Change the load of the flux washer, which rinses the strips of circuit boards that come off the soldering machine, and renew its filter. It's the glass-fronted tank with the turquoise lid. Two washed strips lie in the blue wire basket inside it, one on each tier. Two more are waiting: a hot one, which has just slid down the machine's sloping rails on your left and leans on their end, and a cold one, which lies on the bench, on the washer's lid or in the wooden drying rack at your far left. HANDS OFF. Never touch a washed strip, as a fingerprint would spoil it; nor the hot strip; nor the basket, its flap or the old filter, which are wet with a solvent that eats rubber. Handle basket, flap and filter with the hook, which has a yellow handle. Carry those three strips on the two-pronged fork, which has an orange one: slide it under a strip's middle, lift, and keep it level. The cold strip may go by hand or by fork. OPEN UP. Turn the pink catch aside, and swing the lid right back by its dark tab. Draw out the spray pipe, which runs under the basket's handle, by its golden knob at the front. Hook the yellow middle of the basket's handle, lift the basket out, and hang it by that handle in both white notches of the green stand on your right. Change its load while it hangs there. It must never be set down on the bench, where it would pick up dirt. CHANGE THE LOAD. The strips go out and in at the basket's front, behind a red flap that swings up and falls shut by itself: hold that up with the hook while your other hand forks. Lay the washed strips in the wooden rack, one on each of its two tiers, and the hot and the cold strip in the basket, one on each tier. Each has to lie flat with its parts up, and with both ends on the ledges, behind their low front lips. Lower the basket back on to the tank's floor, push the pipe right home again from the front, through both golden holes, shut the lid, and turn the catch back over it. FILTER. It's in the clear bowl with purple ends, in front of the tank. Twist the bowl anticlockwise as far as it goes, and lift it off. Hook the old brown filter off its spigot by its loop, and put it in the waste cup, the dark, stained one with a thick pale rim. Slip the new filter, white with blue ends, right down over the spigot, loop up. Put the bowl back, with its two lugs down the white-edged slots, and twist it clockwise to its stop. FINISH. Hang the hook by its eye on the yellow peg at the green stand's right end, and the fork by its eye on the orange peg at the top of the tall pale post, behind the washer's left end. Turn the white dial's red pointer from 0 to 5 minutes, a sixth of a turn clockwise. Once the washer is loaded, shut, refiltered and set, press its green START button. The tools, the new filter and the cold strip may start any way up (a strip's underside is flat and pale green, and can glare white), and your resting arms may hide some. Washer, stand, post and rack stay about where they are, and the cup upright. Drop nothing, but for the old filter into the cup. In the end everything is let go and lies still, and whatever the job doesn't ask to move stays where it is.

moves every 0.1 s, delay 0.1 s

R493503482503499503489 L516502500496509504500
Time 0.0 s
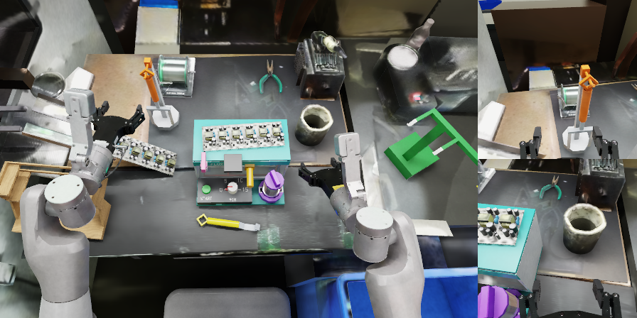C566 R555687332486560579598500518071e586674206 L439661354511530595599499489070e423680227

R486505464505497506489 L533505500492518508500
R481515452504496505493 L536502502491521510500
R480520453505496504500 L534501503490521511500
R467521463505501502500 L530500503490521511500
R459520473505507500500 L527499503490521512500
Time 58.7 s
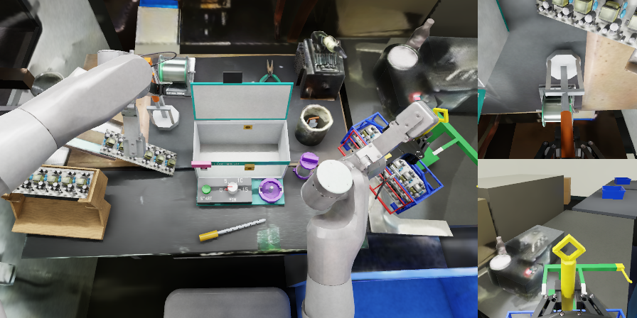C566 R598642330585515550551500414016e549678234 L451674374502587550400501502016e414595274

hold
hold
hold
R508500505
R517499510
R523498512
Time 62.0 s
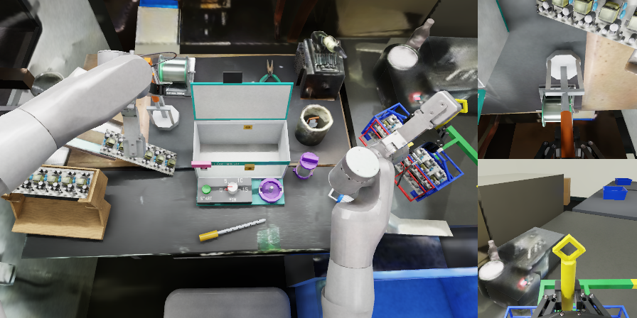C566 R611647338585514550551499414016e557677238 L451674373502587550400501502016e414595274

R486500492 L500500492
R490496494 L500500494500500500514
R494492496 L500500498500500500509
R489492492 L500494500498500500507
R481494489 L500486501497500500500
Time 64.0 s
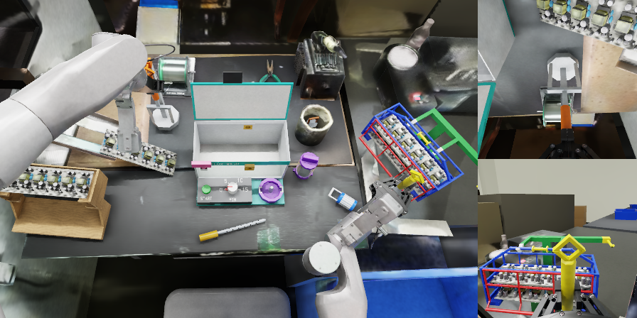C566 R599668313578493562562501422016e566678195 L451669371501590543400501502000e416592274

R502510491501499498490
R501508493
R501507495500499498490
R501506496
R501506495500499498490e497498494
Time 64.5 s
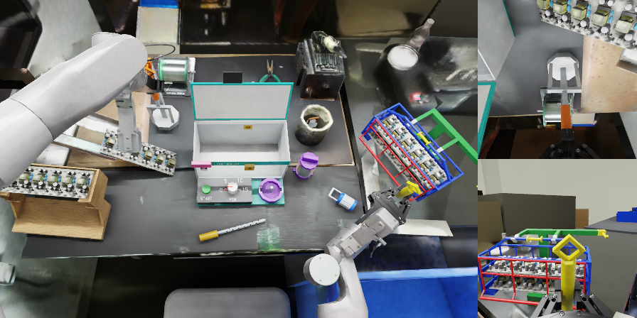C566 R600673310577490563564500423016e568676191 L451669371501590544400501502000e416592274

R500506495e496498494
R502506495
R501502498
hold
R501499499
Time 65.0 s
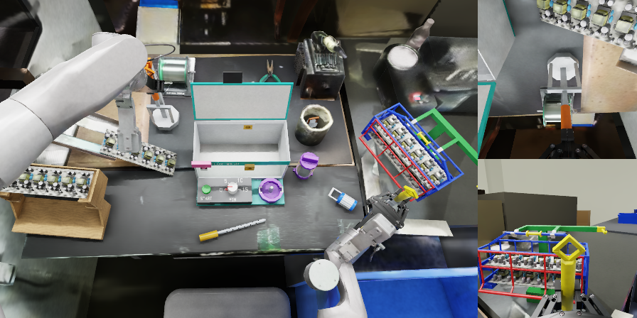C566 R600675308576489564565499424016e567676189 L451669371501590544400501502000e416592274

R501499499
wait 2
R508499503 L500500500500500500525
R514499507 L500500500500500500525
R517499509501501500490 L500500500500500500520
R517499510 L500500500500500500505
R510496507 L500505503
R504493503 L500509506
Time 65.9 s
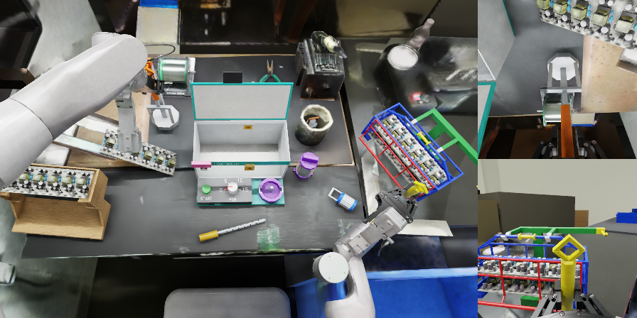C566 R606675312577489563563500423016e569676192 L451668371501590544400501502024e416593274

R500492501 L500513506
R500492500 L500514506
R489490494 L499510503
R478489488 L499506500
R474486487 L499503499
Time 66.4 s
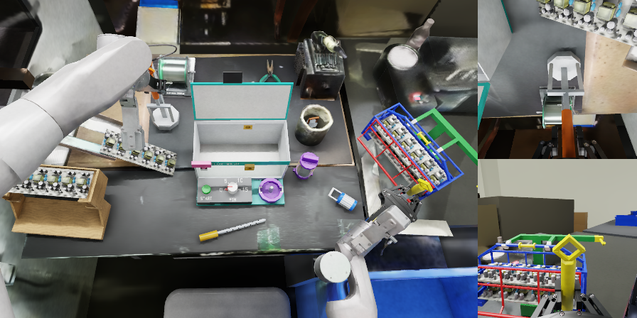C566 R603670309577488563563500423016e568676191 L452672374502590544400501502024e418595276

R476483488500500500490 L499503499
R480477490 L499503499
R483474492 L499503499
R488469494 L499502499500500500475
R492467496 L499501499501500500475
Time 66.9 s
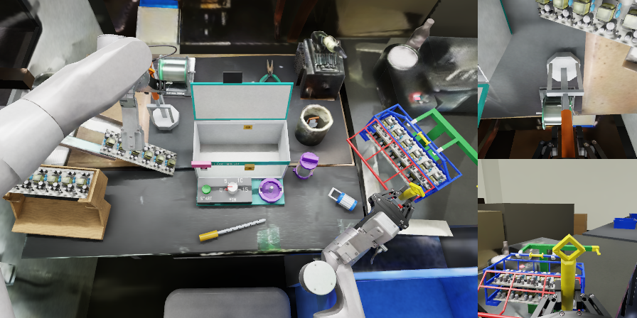C566 R594660305577488563563499422016e565676187 L452672374501590544400501502020e418595276

R497469498 L499500500501500500485
R500473501 L499500499500500500485
R501478502 L500500500500500500485
R501487501
R503490502
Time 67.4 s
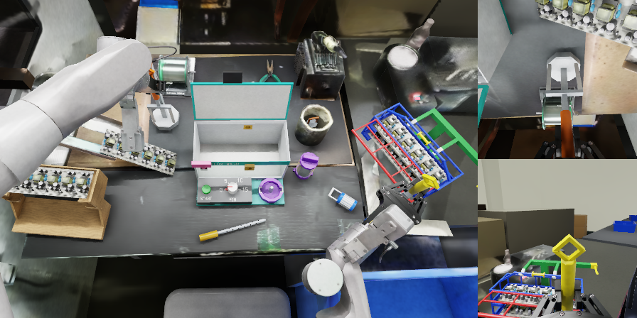C566 R593647304577488563563499422016e563676189 L451673374502590544400501502015e418595276

R504491503
R504489502
R503491502
R502492502
R502492502
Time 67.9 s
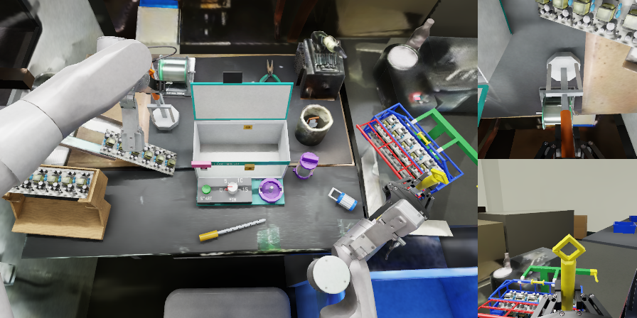C566 R595643305577488563563499422016e563677191 L451673374502590544400501502015e418595276

R503492502
R503493502
R501496501
R500498501
hold
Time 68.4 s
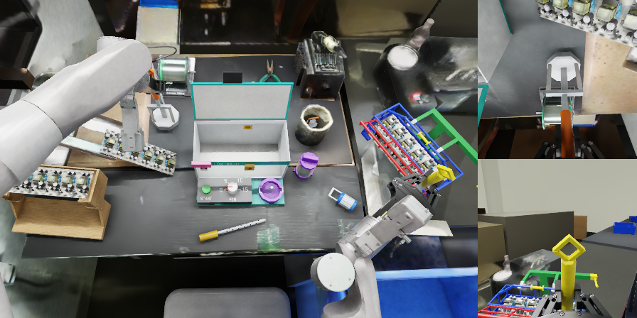C566 R596641305577488563563500422016e563678193 L451673374502590544400501502015e417595275

hold
L500497498
L500494497
L499492491
L499492486
L499490480
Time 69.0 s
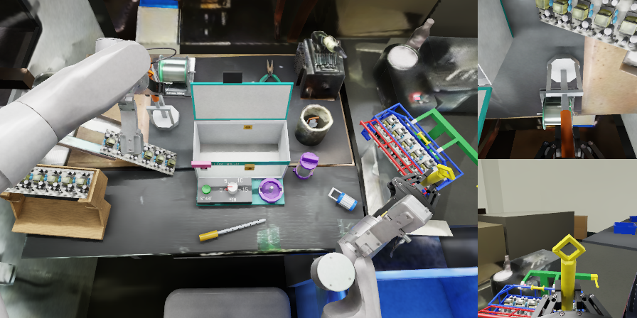C566 R596641306577488563563500423016e563678193 L451671371501590544400500502015e415593274

L500488476
L500472471500499497490
L501458467499497494490
L503451477497493488490
L506455486495490482490
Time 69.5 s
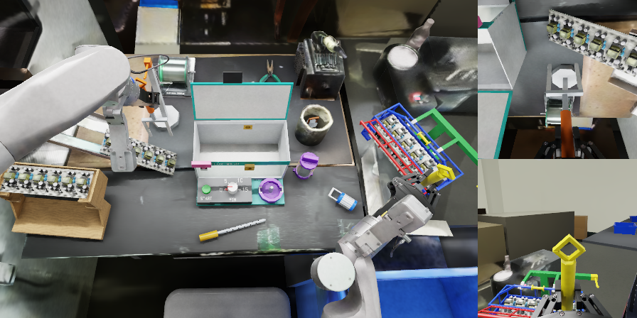C566 R596641306577488563563500423016e563678193 L452661356506591541400507498015e406586266

L508462492493488482490e490498491
L511467494492487483490e494500495
L522476493492487483490
L526484493491487484490
L534491491491487485490
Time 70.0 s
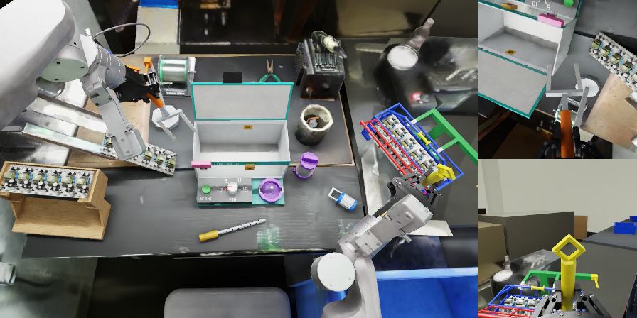C566 R596641306577488563563500423016e563678193 L460646351527591532411536473015e402584262

L540496490491486485490
L545504484490487485490
L547508482490487485490
L550511478490487484490
L550512475490487484490
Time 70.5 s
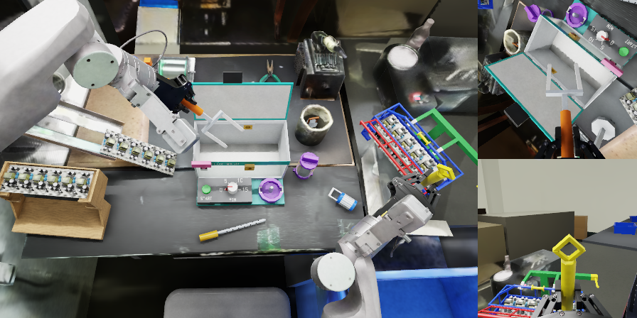C566 R596641306577488563563500423016e563678193 L484646343547584526437552442015e404587264

L547514471489487485490
L545515470489487485490
L545516470489487486490
L544518471489487486490
L545521473489487485490e502533511
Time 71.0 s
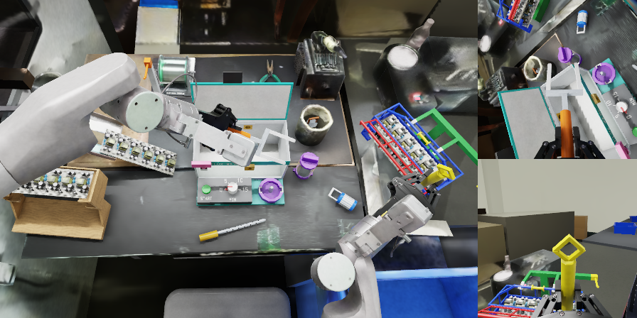C566 R596641306577488563563500423016e563678193 L505653332561575526467553422015e404593267

L545524475489487485490e505540513
L547526477489486485490
L548527479489486485490
L549529480489487485490
L549530481489487485490
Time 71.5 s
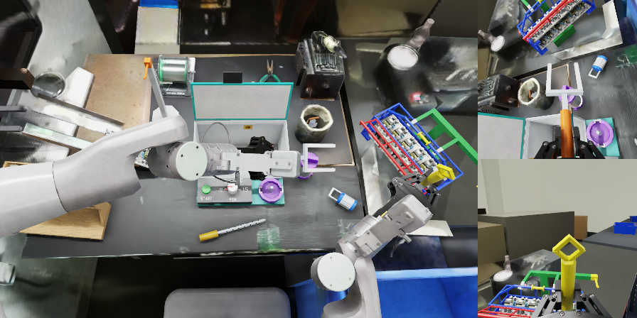C566 R596641306577488563563500423016e563678193 L528664323572562532504543410015e408611273

L549528482488486485490
L548527482488486485490e532561502
L547526483487487485490e534562496
L548526481486488484490
L547524483486488484490
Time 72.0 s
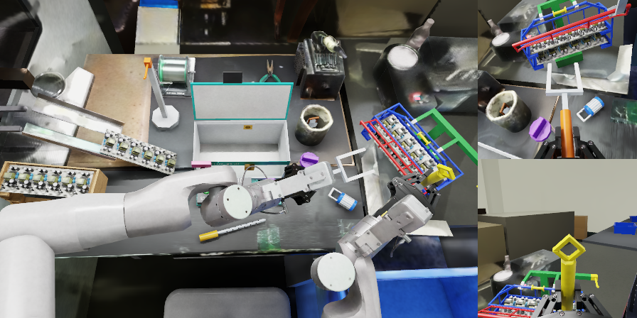C566 R596641306577488563563500423016e563678193 L551677317577548541536520409015e423636275

L546524482485488485490
L527515489491493491490
L510505494496498497490
L500499502
L500499502
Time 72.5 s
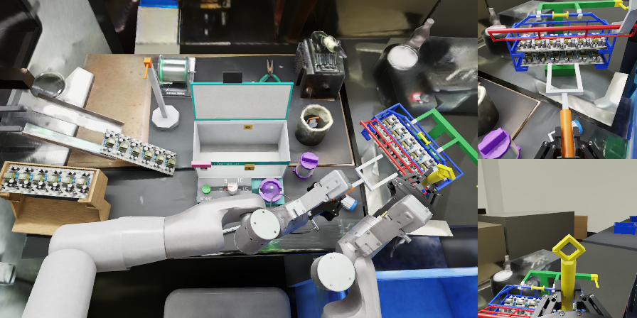C566 R596641306577488563563500423016e563678193 L565684312579542545549500413016e435651272

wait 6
L504496502500500501490
L508492504499499503490
L515492508
L520494511
L521499512
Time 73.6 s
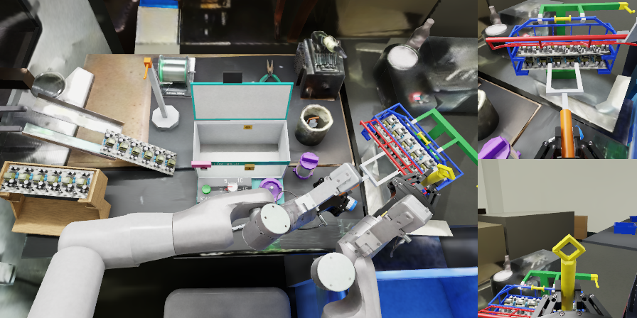C566 R596641306577488563563500423016e563678193 L569683314578544545550500413016e440650273

L521498512
L521498513
L521498513
L516497510
L512497508
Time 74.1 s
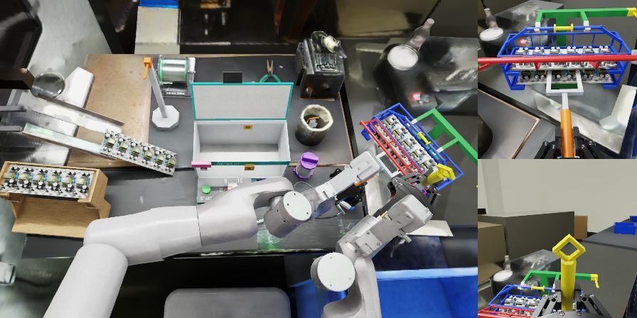C566 R596641306577488563563500423016e563678193 L580683320578544545550500413016e451648274

L507494505
L503490503
L500488501
L500488501
L493492497
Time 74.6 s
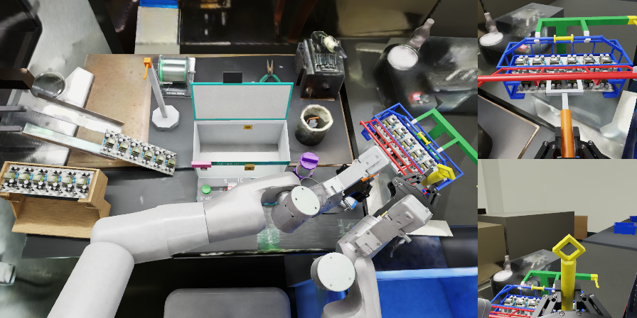C566 R596641306577488563563500423016e563678193 L582680321578544545550500413016e453647274

L486494494
L479497490
L476499487
L473499486
L472499485
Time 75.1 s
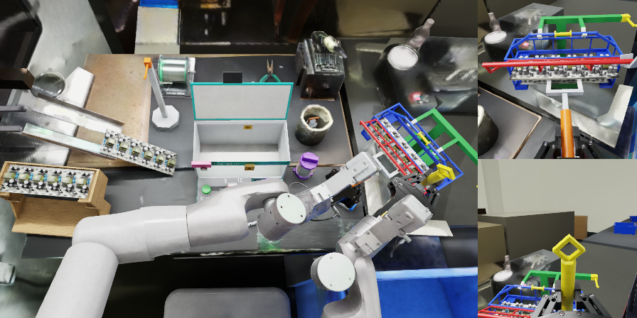C566 R596641306577488563563500423016e563678193 L573678316578544545550500413016e444648274

L471499484
L470500483
L469504481
L468507481e468512486
L473507483e473511486
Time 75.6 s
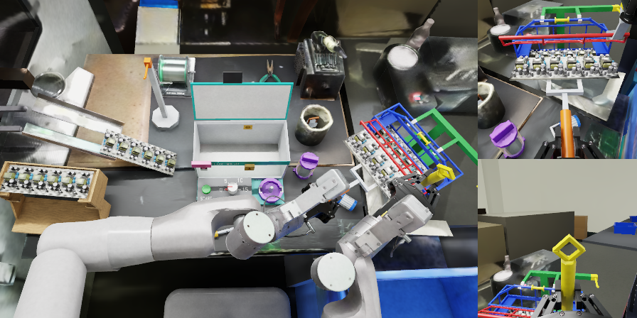C566 R596641306577488563563500423016e563678193 L559679308578544545550501413016e429650271

L473507484
L471507483
L473508484
L472508484
L470508484
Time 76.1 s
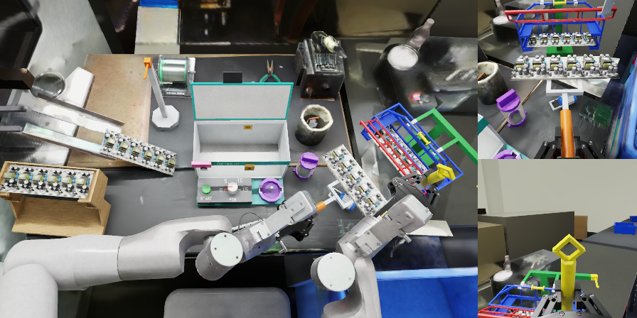C566 R596641306577488563563500423016e563678193 L545683299578544545550500413016e415653264

L472508486
L472508485e472500480
L469508485e469498477
L471509487500500499490
L471509488
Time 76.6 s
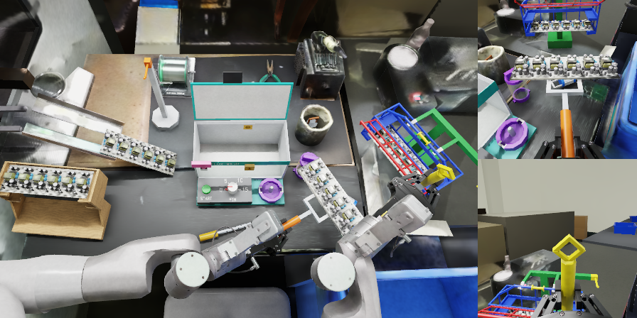C566 R596641306577488563563500423016e563678193 L531687292578544545550501413016e401652254

L468510487
L470509488
L470509489
L468508489
L469509491
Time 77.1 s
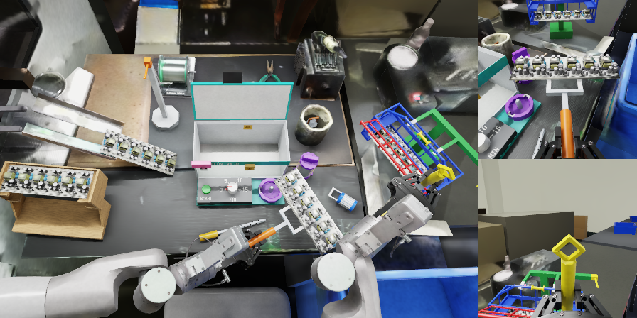C566 R596641306577488563563500423016e563678193 L517691286578543545550501413016e389646244

L469508491
L467507490500499500490
L469507492
L469507491500497501490
L466506491500497500490e484481470
